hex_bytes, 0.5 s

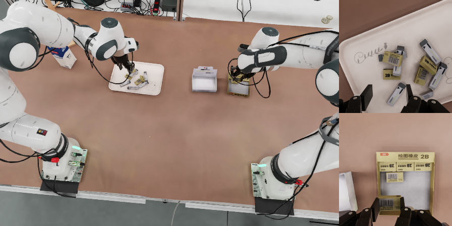R 404 1000 658, -3 100 0, 99 3 -15, 38. L -232 1001 710, 3 100 2, 89 -1 -46, 58. Camera 1085, 2 91 41, 100 -2 0

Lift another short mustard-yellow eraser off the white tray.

7F97FE82580480B7F8FFF7FB80180680B7FD80256B
